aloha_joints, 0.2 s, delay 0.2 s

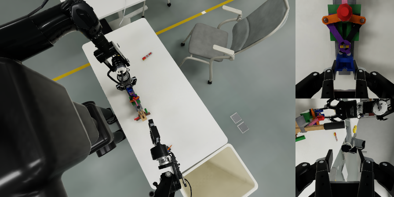R joints 30 -46 19 69 -60 41 43, 302 -132 246, 19 94 -27, 14 25 96, 46. L joints -82 9 44 -79 -65 20 16, 283 145 68, -1 -16 -99, -100 0 1, 36. Camera 280 -142 846, 11 21 -97, 89 -46 0
[-1.425, 0.152, 0.763, -1.373, -1.140, 0.344, 0.279, 0.41, 0.528, -0.804, 0.325, 1.207, -1.045, 0.716, 0.758, 0.53]

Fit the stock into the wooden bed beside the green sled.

[-1.425, 0.152, 0.763, -1.373, -1.140, 0.344, 0.279, 0.54, 0.528, -0.804, 0.325, 1.207, -1.045, 0.716, 0.758, 0.52]
